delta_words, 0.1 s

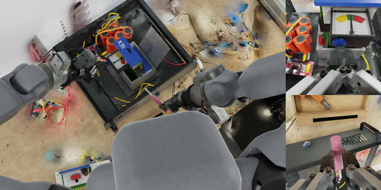R 65 1128 299, -48 87 8, -69 -33 -65, 13. L -119 1087 431, 61 65 45, 59 0 -81, 0. Camera 1293, 0 96 28, 100 0 0

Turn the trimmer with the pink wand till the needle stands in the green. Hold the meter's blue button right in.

R right 10 down 14 near 18 tipaway 1 ccw 8 tipright 1 close 13
